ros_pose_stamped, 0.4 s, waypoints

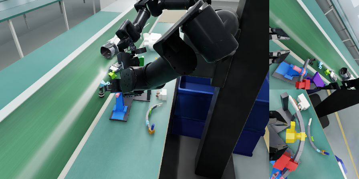R 301 31 175, -40 30 -87, 49 87 8, 49. L 358 301 272, 71 -42 -57, -66 -69 -30, 28. Camera 52 989 788, 21 -79 -57, -97 -26 0
right_pose: {position: {x: 0.3006, y: 0.0306, z: 0.1748}, orientation: {x: -0.237, y: -0.936, z: -0.102, w: 0.238}}
right_gripper: {position: 0.0493}
left_pose: {position: {x: 0.3578, y: 0.3012, z: 0.2717}, orientation: {x: 0.794, y: -0.391, z: 0.464, w: 0.038}}
left_gripper: {position: 0.0279}

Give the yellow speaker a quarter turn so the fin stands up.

right_pose: {position: {x: 0.3108, y: 0.0232, z: 0.1989}, orientation: {x: -0.236, y: -0.937, z: -0.105, w: 0.237}}
right_gripper: {position: 0.0501}
left_pose: {position: {x: 0.3579, y: 0.3011, z: 0.2717}, orientation: {x: 0.795, y: -0.391, z: 0.463, w: 0.038}}
left_gripper: {position: 0.0276}
